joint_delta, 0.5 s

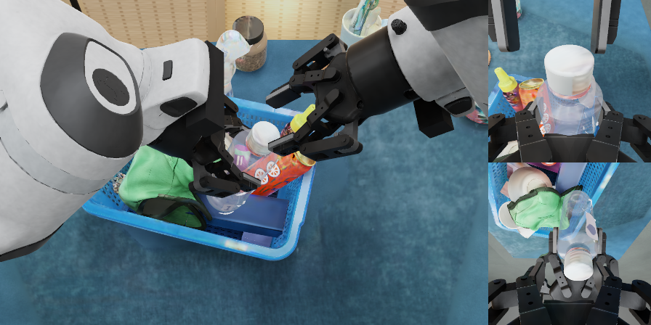R joints 2 -8 7 -129 54 116 24, 487 -19 336, -1 72 -69, -100 -3 -2, 53. L joints -18 -6 5 -135 -52 129 64, 476 19 265, 2 -64 -77, -100 -3 0, 54. Camera 206 21 784, 46 0 -89, 1 -100 0

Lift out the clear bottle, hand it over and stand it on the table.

R495576502582350504447501 L514400535373405482593460
